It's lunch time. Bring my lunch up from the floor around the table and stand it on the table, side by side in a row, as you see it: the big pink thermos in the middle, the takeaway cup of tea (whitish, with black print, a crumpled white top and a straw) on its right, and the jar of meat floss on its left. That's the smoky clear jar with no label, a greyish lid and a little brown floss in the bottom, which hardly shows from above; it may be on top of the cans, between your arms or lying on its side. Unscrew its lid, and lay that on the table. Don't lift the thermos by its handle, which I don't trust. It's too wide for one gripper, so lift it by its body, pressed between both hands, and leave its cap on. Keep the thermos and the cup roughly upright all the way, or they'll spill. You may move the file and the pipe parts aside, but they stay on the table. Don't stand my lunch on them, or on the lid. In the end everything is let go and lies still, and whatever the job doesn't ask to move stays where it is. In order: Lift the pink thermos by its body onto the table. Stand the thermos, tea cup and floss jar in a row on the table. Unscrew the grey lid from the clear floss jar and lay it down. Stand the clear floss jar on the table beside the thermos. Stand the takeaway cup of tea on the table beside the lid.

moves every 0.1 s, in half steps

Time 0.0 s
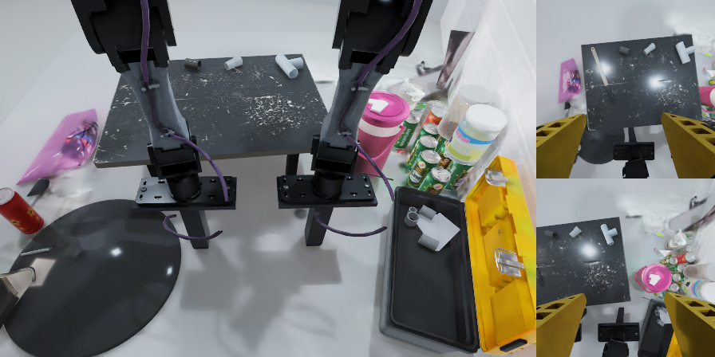C550 R544559428502587549600498500093 L447562425499591542600498507093

R509504498504498501500 L517514513497510497500
R516508494510498501500 L532528526495520494500
R527522493512494502500 L553536532493534494500
R529522492516490501500 L569538533496544493500
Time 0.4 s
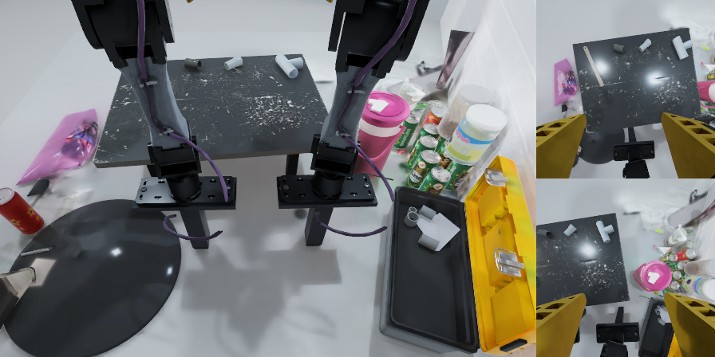C550 R548563427502588548600499497093 L451566427504592539600496499093

R533524495518484501500 L582532533498552491500
R534530498521482500500 L589528531501556490500
R534534500521480500500 L595530530502558488500
R531534501521478500500 L596534529502558488500
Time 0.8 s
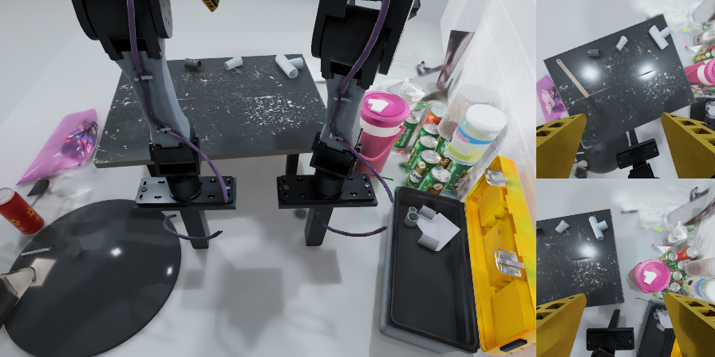C550 R556572424500586551600501499093 L463571432516593534596492475093

R515512506521478498500 L571524521503544490500
R515514506521478498500 L569522521503544490500
R518518503521480498500 L575522520503546490500
R515514500520484497500 L566520516503540490500
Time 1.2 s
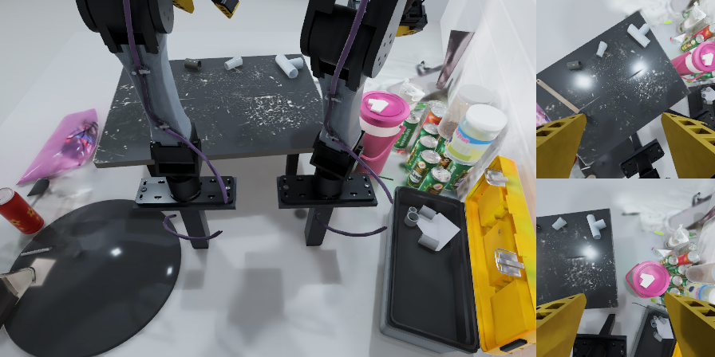C550 R560577423497584554600502503093 L471574434524592531590490459093

R516520501520484497500 L573528513501544490500
R518524501520482497500 L577530515502546488500
R517518499517486499500 L567524512501540490500
R518530501514484502500 L573524513502542488500
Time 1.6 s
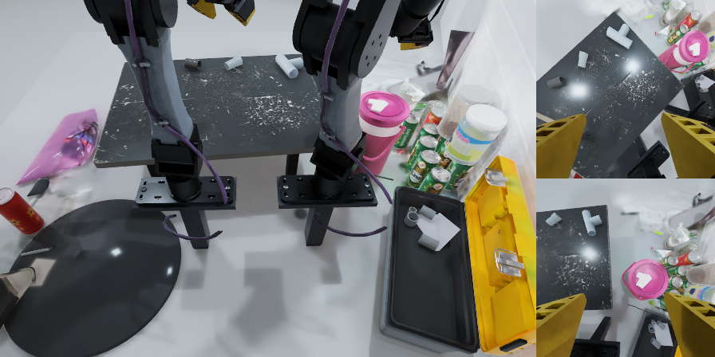C550 R565584421495582557600502505093 L481579437533591524581487442093

R520542504515482506500 L577520515503544488500
R518544503510486507500 L569516512503540488500
R518546501513486506500 L579514515506544487500
R519536499518484501500 L584508519510548486500
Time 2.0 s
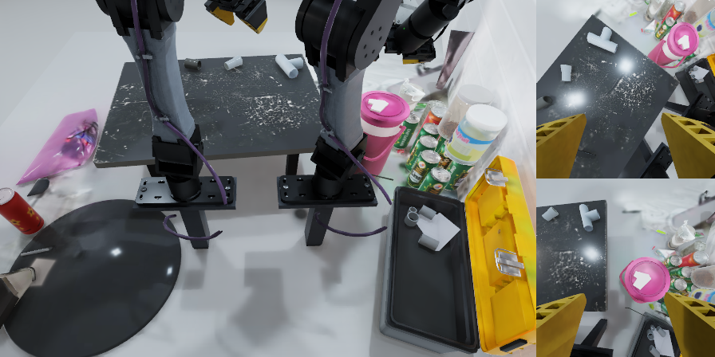C550 R570592420491580559599505509093 L492584439539590517568484428093

R515526498518486501500 L575500516510542486500
R513530498518486501500 L579506515510544486500
R513532498518484501500 L581510514508546486500
R509528497516486503500 L574508512508540486500
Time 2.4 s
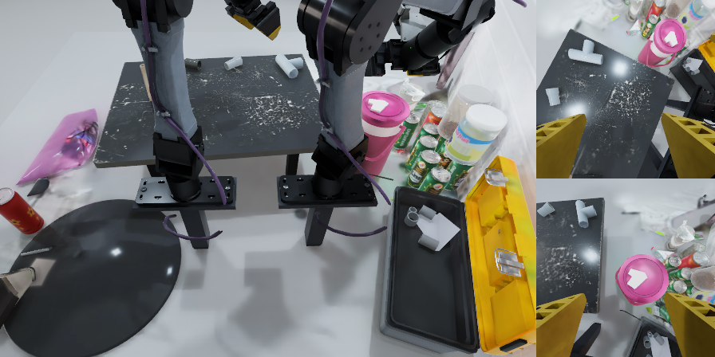C550 R574598418489577562599504512093 L502588441545589510552483416093

R512532495518486503500 L581516509506544485500
R512534495520486502500 L583518508506546485500
R508530494518488501500 L575514508506540485500
R508532494518488501500 L580518505505542483500
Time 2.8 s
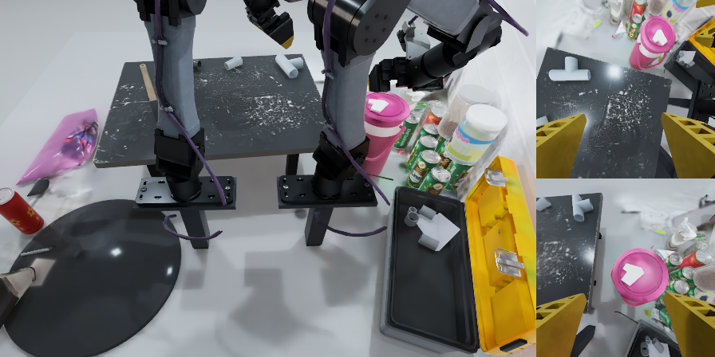C550 R577604415487575565599505514093 L511593442548588503537483409093

R510530495520488502500 L583520502505546483500
R508528494520488502500 L577516502507542483500
R506530493518488503500 L582522497505544483500
R504530495520488502500 L583526494505544483500
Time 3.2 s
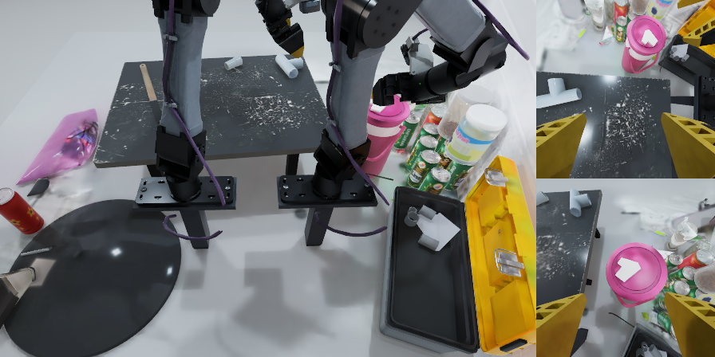C550 R581611413486571569599504517093 L522599443551586494518483403093

R501526496518490501500 L576520498505540483500
R500526494518492503500 L579526492505542483500
R499520496518492501500 L582528491503544482500
R499516498518492503500 L576524491503542482500
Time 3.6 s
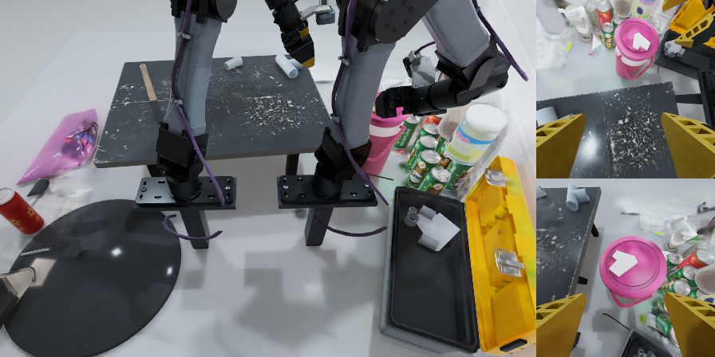C550 R583616411485569571598502518093 L533605443553584486499484401093

R495516496517492505500 L577530481501544484500
R494516498517492505500 L573536472498544485500
R492514498515494505500 L567530472496540484500
R490512497515494505500 L569536466496542484500
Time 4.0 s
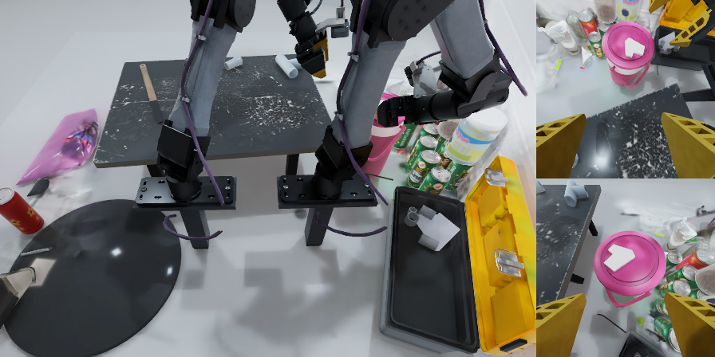C550 R585620410485566573598500520093 L543612442553582479480488403093

R490510497515496505500 L570540462494542484500
R490508499513496506500 L561536464494540486500
R487508500512496508500 L564540459494540486500
R487504500512496508500 L561540458494540486500
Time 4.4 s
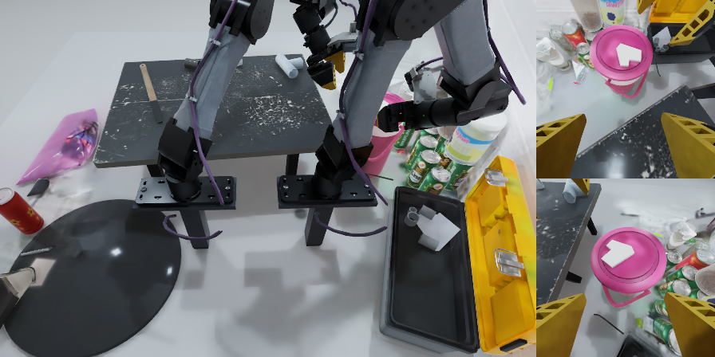C550 R586623409485565575598499521093 L553619441553580472463492408093

R487502500512496508500 L554534458493536488500
R485498502510498507500 L546532457491532487500
R484496504510498507500 L537526459491528489500
R484494504510498509500 L530520463490524491500
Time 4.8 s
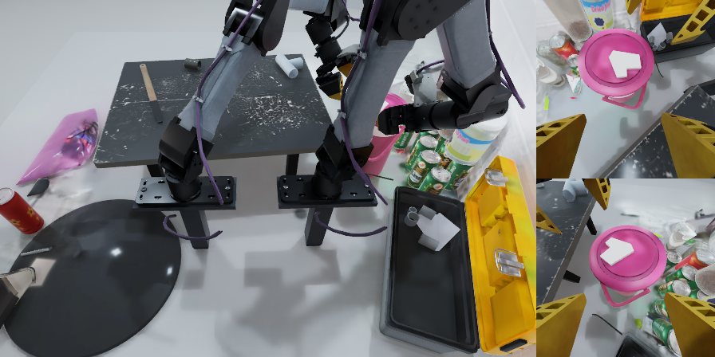C550 R586623409485564575598498522093 L561625438552579467450496414093

R484494504510498509500 L525516466490520493500
R484494504508498509500 L521514465489518495500
R484494504508498509500 L515512465487516494500
R484486504508498509500 L506500475489510495500
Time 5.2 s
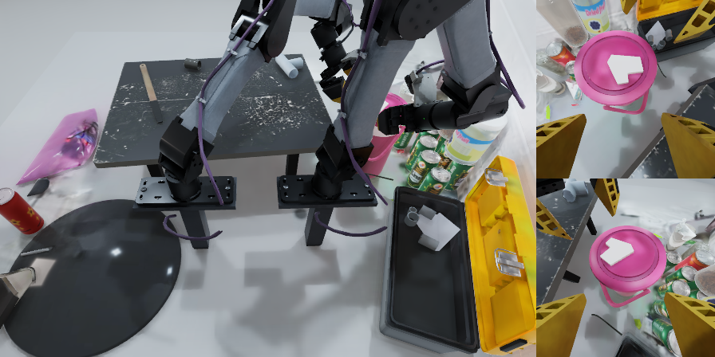C550 R586623409485564575598498522093 L564627438552578465445499417093

R486478506507498506500 L496490484491504495500
R486480506507498506500 L496488486490504497500
R486480506507498506500 L496488486490504497500
R488480505507498506500 L499488483490504497500
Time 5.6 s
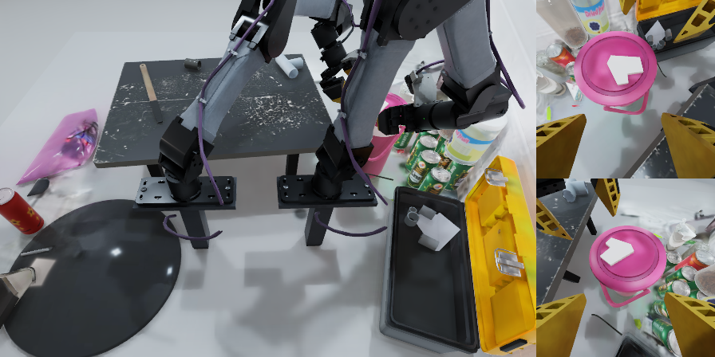C550 R586623409485564575598498522093 L564627438552578465444500417093

R488480505507498506500 L497490482490504497500
R488480505507498506500 L497490480490504497500
R488480505507498506500 L497490480490504497500
R488480505507498506500 L497490480490504497500
R488480505507498506500 L497490482490504497500
R493482504505498504500 L497490482490504497500
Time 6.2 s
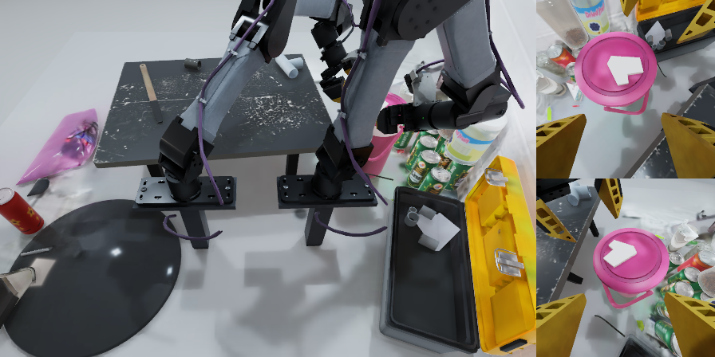C550 R585623409483563576597500522093 L564626438552578465444500417093

R497484503 L497492482490502497500
R501488504 L497492482490502499500
R501490504 L497492482490502499500
R501490502 L497492482490502499500
R501490502 L497492482490502499500
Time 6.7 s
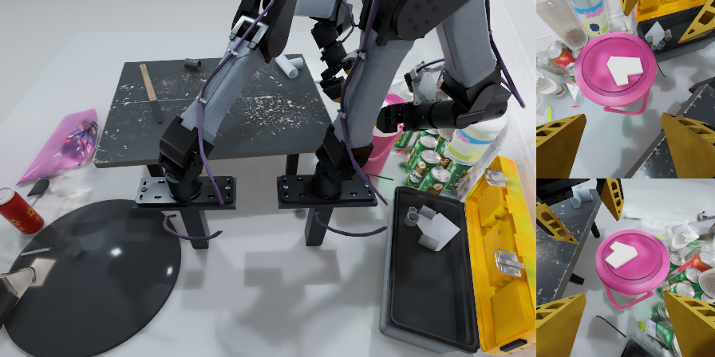C550 R584622409482562576597500522093 L564626437552578465444500417093

R501490502 L497492482490502499500
R501490502 L498492487492502500500
R503490503 L498494491
R501492502 L499496496
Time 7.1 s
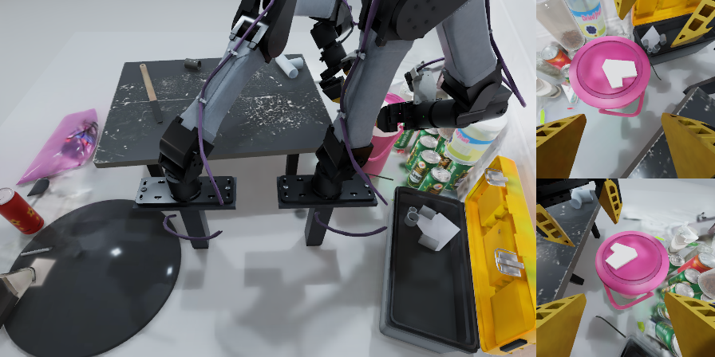C550 R585622409482562576597500523093 L563626436552577462443497418093

R501494502
hold
hold
hold
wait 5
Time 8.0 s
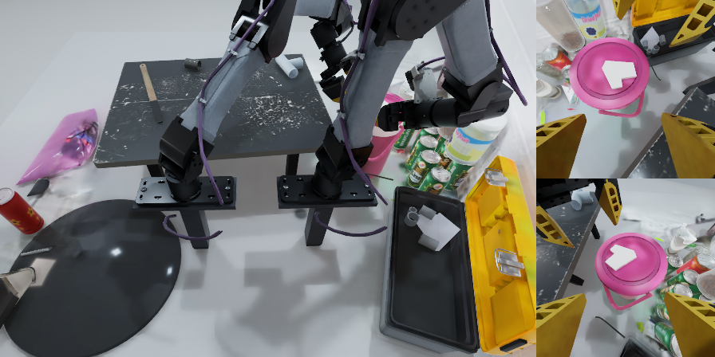C550 R585621409482561577597500523093 L564625435552576461443497418093

hold
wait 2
R501520496 L500518506498500501500
R502538494499502504500 L500536515495500503500
R506556493 L508556523
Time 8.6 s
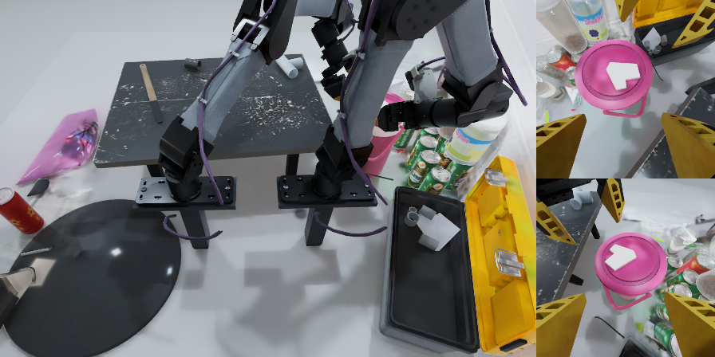C550 R585621409482561577597499523093 L565625437553576462443499418093

R508572494 L507574525493500504500
R502580501 L517586507494500507500
R494580507499498504500 L524586490494500505500
R492562506 L521560485
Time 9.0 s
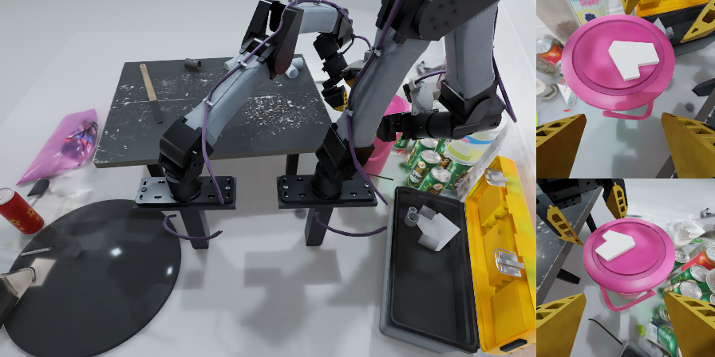C550 R586630410481561577597501524093 L567636439551576460442496419093

R493560510 L523556486
R488560511 L523562480499498504500
R484566512497502503500 L518564480496496505500
R483566509494504505500 L517554484498496506500
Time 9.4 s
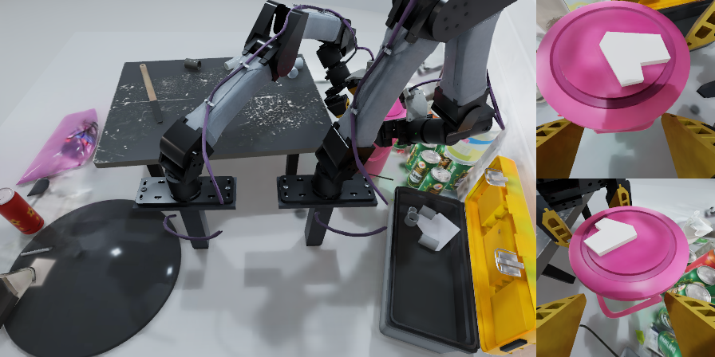C550 R586636412480561577597499525093 L570641437551576459441496419093

R488556507494504505500 L512542493
R489552503494504505500 L506538495498496506500
R492538498494506505500 L501530498498496506500
R493528496495506503500 L500524500499496504500
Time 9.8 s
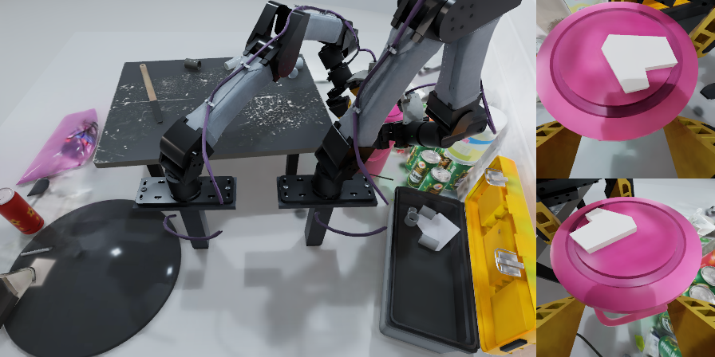C550 R586639414481561577597499525093 L571641436552576460441497419093

R493522494497504503500 L499518502
R493520494497504503500 L499512504
R494516492 L498508506499496502500
R496514493 L498502508
R498512493 L498500508499496502500
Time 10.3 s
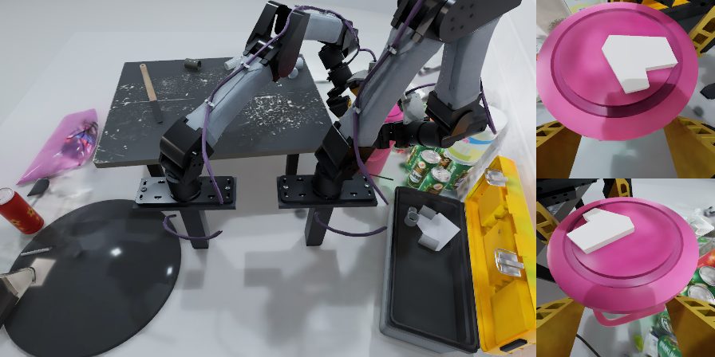C550 R587639414482561577597498524093 L571641437552576460441498419093

R497512495 L498500506
R495512494 L497504503
R497512495 L498508501
R498512493 L498506501
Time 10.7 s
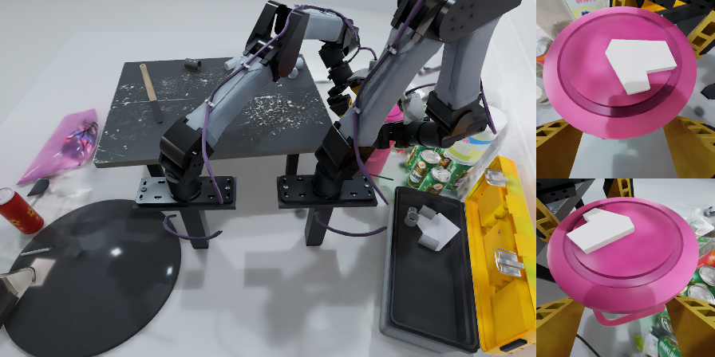C550 R587639414482561577597498524093 L571640437552576461441499419093

R498512493 L498508501
R498512493 L496510501
R497512495 L496510501
R495512494 L496510501
R495512494 L496510501
R498512493 L496510501
R498512493 L496510501
R497512495 L498510501
R495512494 L498510501
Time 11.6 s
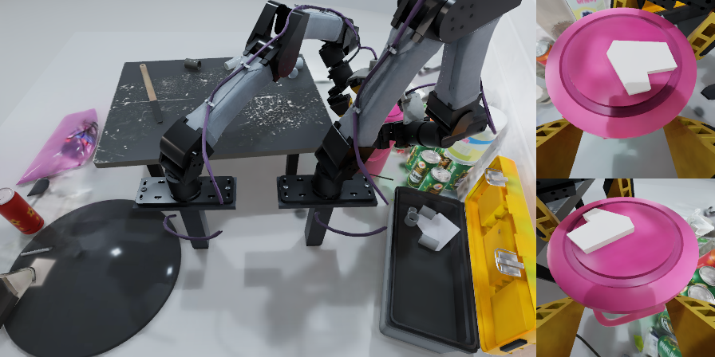C550 R587639414482561577597498524093 L571640437552576461442498419093

R485526500494504507500 L510500495504498501500
R474538503491504510500 L522490490508498500500
R472522510499500510500 L524496469496502499500
R472504510505500512500 L526490456489506495500
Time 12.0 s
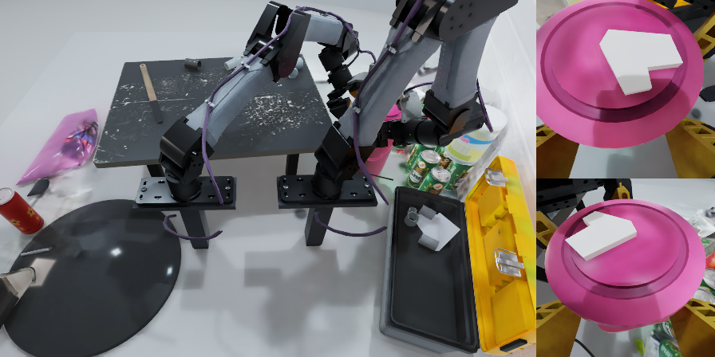C550 R586639416481561577597499525093 L571642436551576459443494418093

R470492510511498514500 L533468451489510486500
R463484512516496515500 L542454444489514480500
R459466511525496516500 L546428443485516466500
R455446510532496518500 L551402440479518452500
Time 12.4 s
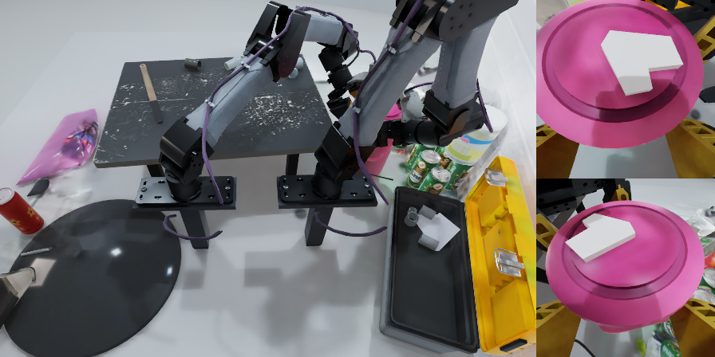C550 R586639416481560578597500523093 L571642435552574458444493418093

R452438507535496517500 L547392441475516444500
R454432507537496515500 L542386444475516443500
R453432509535494515500 L536378448478516441500
R457428510538494513500 L533368451482516442500
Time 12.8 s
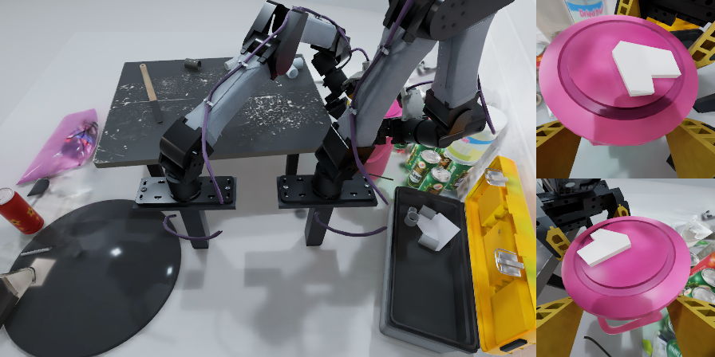C550 R583634414481556581598503522093 L570641433560563451444489418093

R462422514538492511500 L530358455484514441500
R466434515536494511500 L533362458489514447500
R471446519533494510500 L539366461496514451500
R475444515533496510500 L536360465494514450500
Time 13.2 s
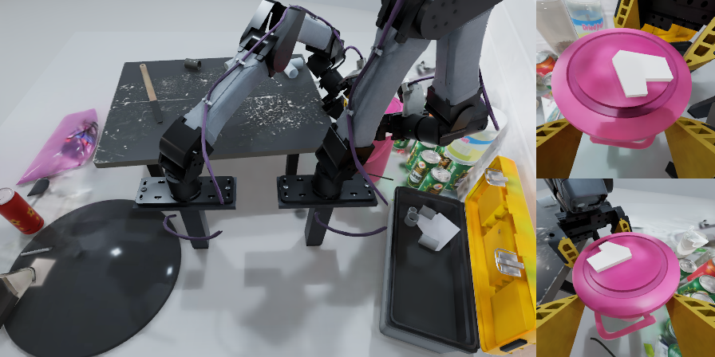C550 R582630413479552583597502523094 L569639432564556447443488418094

R475448515531496509500 L536362465495512453500
R476450516529496509500 L536364465495512455500
R480442517529496509500 L528358462490510455500
R481448515527496508500 L530362463492510456500
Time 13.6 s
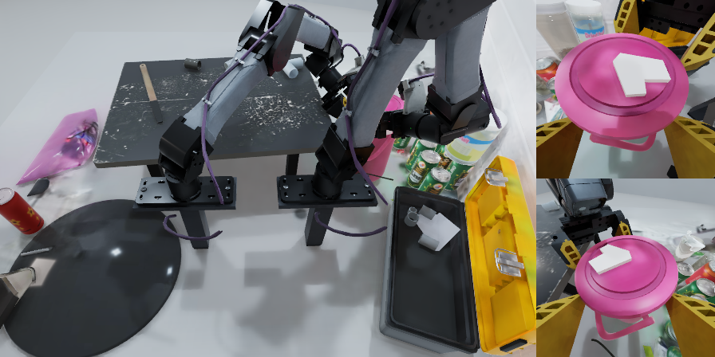C550 R581627414479550584597502523094 L569637432566552446443489419094

R485432516529496507500 L524354461488510455500
R487438517529496507500 L526358462492510456500
R489428517532494505500 L522352463490508455500
R490436520530494505500 L523360463492508458500
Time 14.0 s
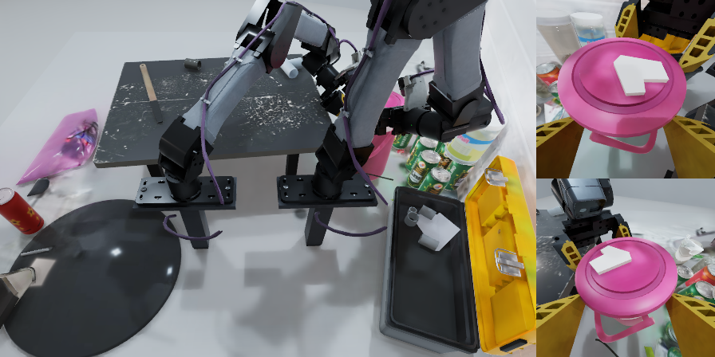C550 R580624413478548585597502524094 L568633432569547445443487418094

R492426521532496505500 L521352465490508457500
R494434519530496503500 L525362466493508460500
R492426519530496505500 L521356465491508460500
R494434519530496505500 L523364465494508463500
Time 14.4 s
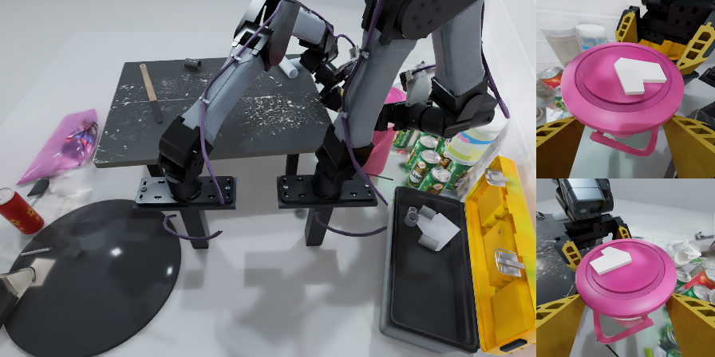C550 R580621413478547586597501525094 L567630432571543444444487418094

R490428518530496505500 L519356466492506462500
R488420519532496505500 L518350468494506463500
R490426520529496507500 L520358468494506463500
R490422520531494507500 L520354468496504463500
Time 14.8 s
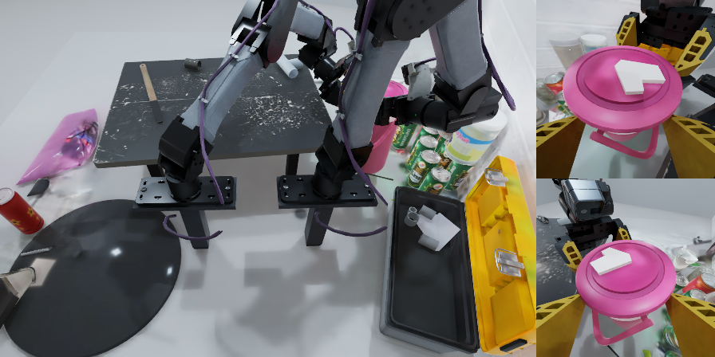C550 R579616414477545586597501526094 L567625432573539444444486418094

R485420523529492509500 L521352473499504462500
R485428521529494509500 L521360473500504465500
R484422525529492507500 L526354476503504461500
R479416527529490507500 L523352478503504461500
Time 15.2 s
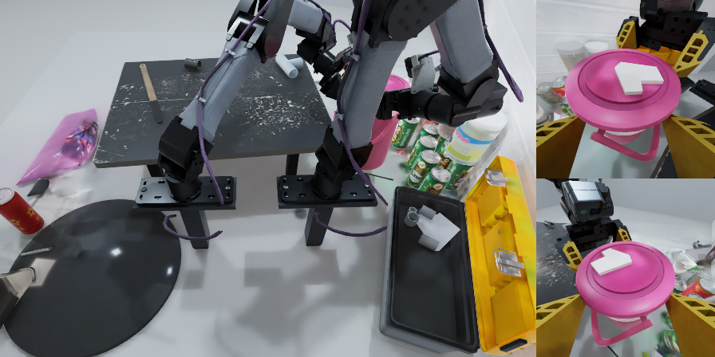C550 R579611414475543587596500527094 L566620432575537445446487417094

R480426525527490508500 L522360475503504463500
R475420528527490508500 L521354477505504462500
R475418528526490510500 L519350477505504464500
R476426526526490512500 L522360475505506464500
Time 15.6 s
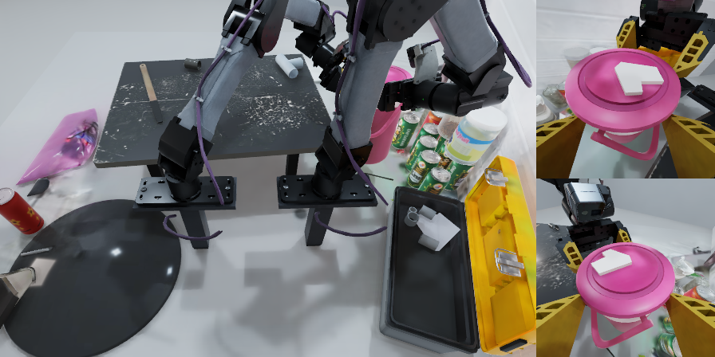C550 R579606415473542587595498530094 L566615433577536447448488416094

R476420526525490514500 L520354475505506464500
R474416526525490514500 L519348477506504466500
R474424524525490514500 L520356475506506466500
R472418525525490514500 L518350476508504467500
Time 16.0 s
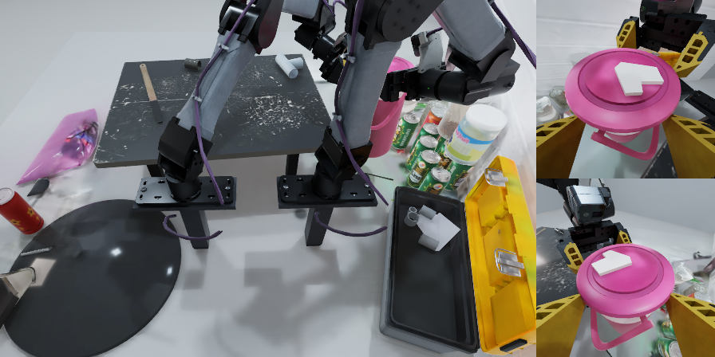C550 R579600417471541586594498533094 L565609434578536449450487414094

R471418527522488517500 L515348477510504467500
R471428527522490517500 L516358475510504467500
R471428529521488519500 L515354477512504468500
R472434529518488522500 L513352479514502469500
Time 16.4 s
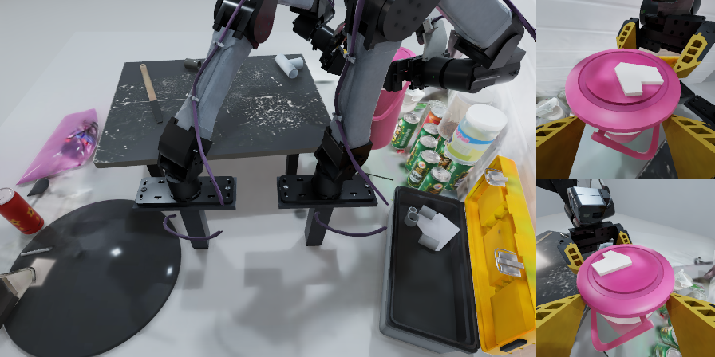C550 R578594419467539586593498536094 L564603436580535452453488413094

R473430534515486525500 L510344480513500470500
R474444530515488525500 L511358476513504470500
R472444529515488525500 L509354476513504470500
R470438531514488523500 L507352475514504469500
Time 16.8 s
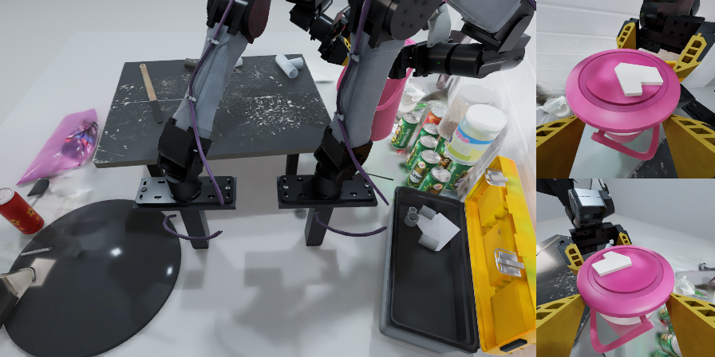C550 R578588422462538584591500541094 L563597438582536456458487410094

R471444527514490523500 L510358472514506469500
R468438530515488521500 L506352475518504468500
R466436531512486522500 L502350473517502470500
R467446528512488522500 L504360472517504470500
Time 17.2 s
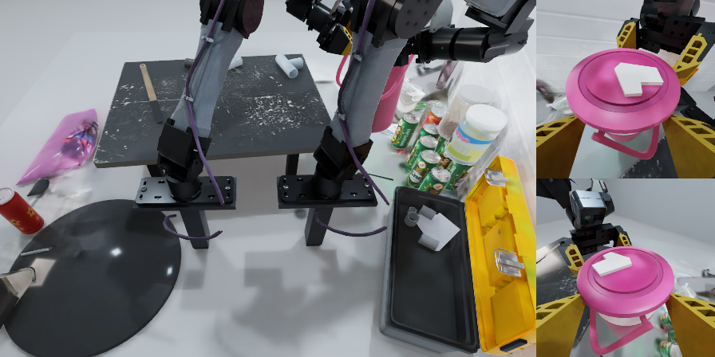C550 R576582425458537583589499546094 L561591440584536460463487408094

R464444529512486522500 L502356473517504470500
R462444528510486522500 L500356473520504468500
R454440534510482522500 L491354474519500470500
R447436536511480520500 L484350476522500469500
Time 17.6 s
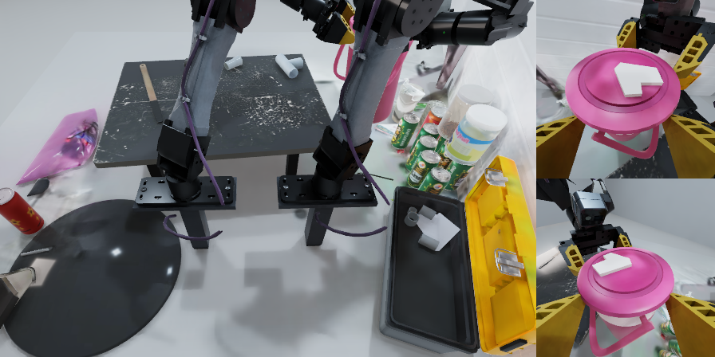C550 R574576428452536580586499552094 L557585442586537466469486406094

R444438535510480522500 L480350477524498469500
R442442535508480521500 L480354477524500469500
R438448532508480523500 L474360476523498471500
R436450531505480525500 L474364476525498472500
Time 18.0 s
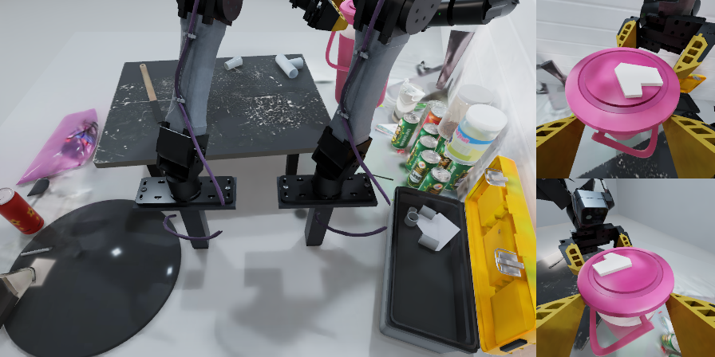C550 R568570432445536575580498560094 L550579445589538474478487403094

R431454529505480526500 L468368474525496472500
R428454531503480526500 L466370473527496473500
R424458530503478526500 L464374475529496473500
R424458530503478524500 L464374475531496474500
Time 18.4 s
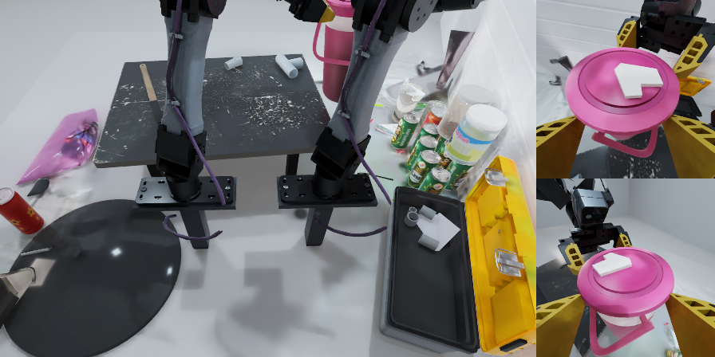C550 R560566436437536569573499568094 L541575446591539484489486402094

R421462527501476523500 L462380474531494474500
R420466524499476523500 L460384473533494474500
R417470521498474522500 L458388473532492476500
R415474519498474520500 L458390473534492477500
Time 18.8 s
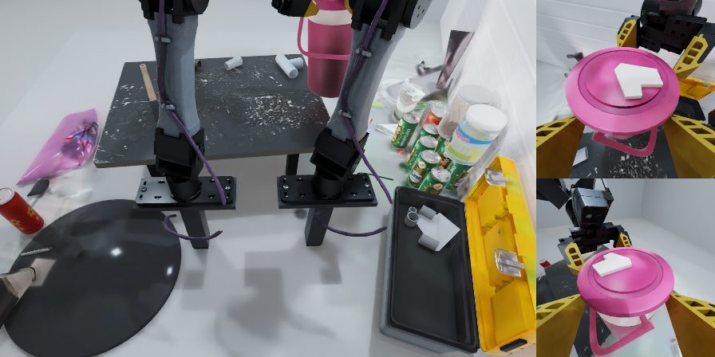C550 R550564439428536560564499577094 L530573447591540495501486401094

R414478516499474518500 L456394472535492479500
R412482515497472518500 L456398472537492480500
R411486517498472514500 L456402472537490482500
R413490518501470511500 L456406472539490482500
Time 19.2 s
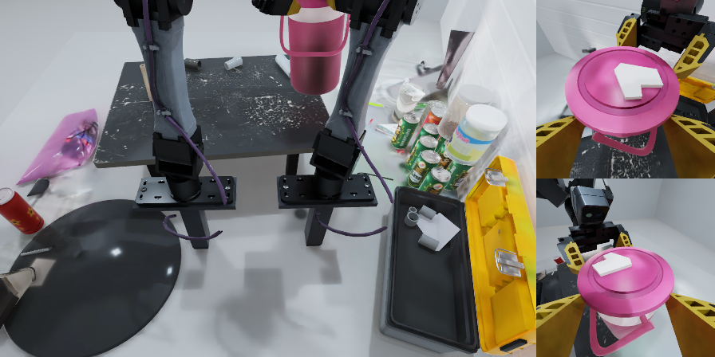C550 R540563441422536551554499584094 L519572446590542506514486402094

R414496516502470509500 L456410472541490483500
R415500519502470509500 L458414473540490485500
R414504516502470509500 L460418473542490485500
R415508512502470509500 L462420474542490485500
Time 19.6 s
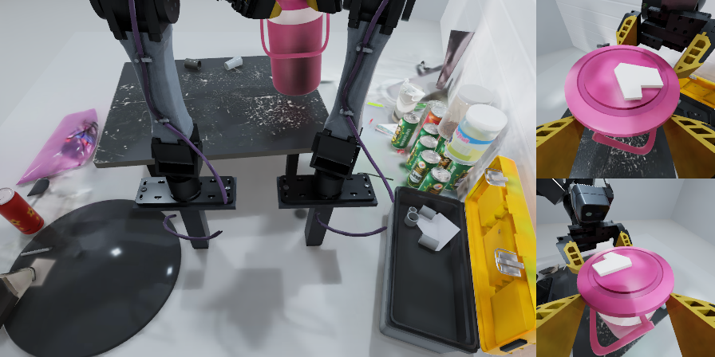C550 R527565442414536537539499592094 L505573444587545521530486406094

R416514508502470509500 L464424473544492486500
R415520504499470510500 L466426473543492488500
R416528500499470510500 L468430476543492488500
R418536496497470510500 L469434476545492490500
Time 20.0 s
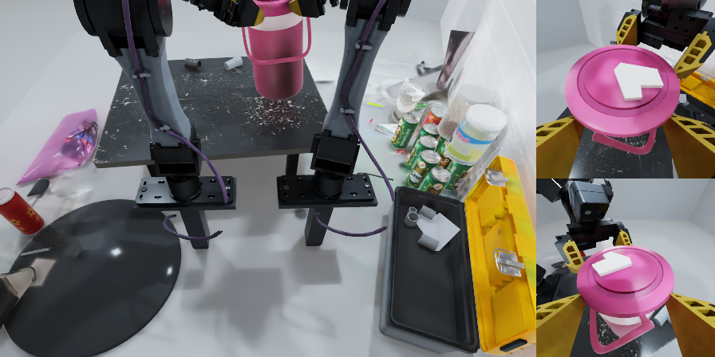C550 R516568443410537524526500597094 L494576441582546533544486411094

R420540495497472510500 L473438477545494490500
R423544494497472510500 L477442479546494493500
R427548493497474510500 L482446482546496493500
R431550492497474510500 L486448485547498495500
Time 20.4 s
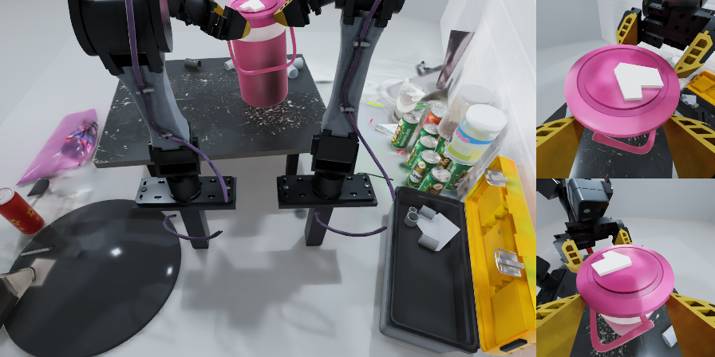C550 R507574442408538513513500599094 L486581437576547544555487418094

R438552490497478510500 L493450489547500495500
R444554492495478509500 L498452491547502497500
R451566490494480507500 L504464493544504499500
R455582491491480503500 L507480496537506501500
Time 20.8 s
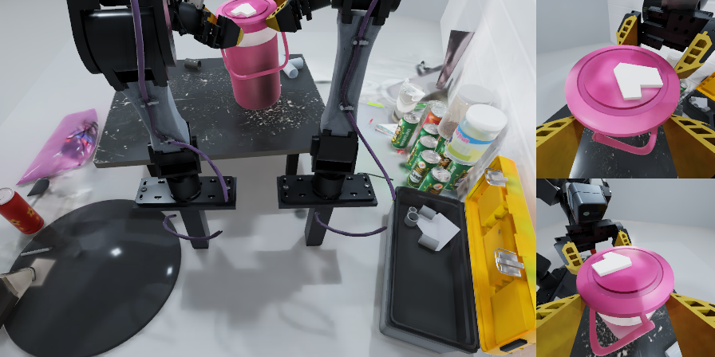C550 R503575441406533508507497600094 L482583436573544552561491421094

R469602491487484496500 L509500498527504502500
R481622492484486485500 L506518500513502504500
R501618496485490475500 L504520493507502504500
R516614501484492468500 L502520488502502507500
